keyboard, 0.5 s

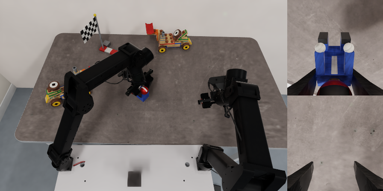R 300 662 376, -5 91 42, 99 -1 15, 56. L 7 713 448, 23 96 -12, 67 -7 74, 44. Camera 836, 1 86 52, 100 -1 0

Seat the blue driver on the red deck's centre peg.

L> a46 r70 w33 i6 q9 l6 x44
